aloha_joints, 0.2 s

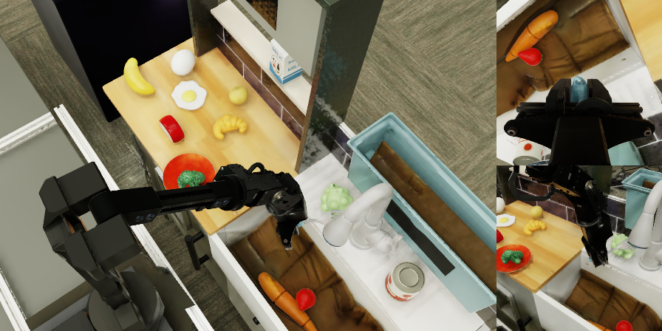R joints -5 1 39 -7 38 33, 273 -34 204, 21 -10 -97, 53 85 3, 17. Camera 45 -243 993, 27 37 -89, 81 -59 0
[-0.083, 0.012, 0.687, -0.121, 0.670, 0.569, 0.35]

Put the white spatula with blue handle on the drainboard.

[-0.054, 0.014, 0.632, 0.002, 0.735, 0.366, 0.21]
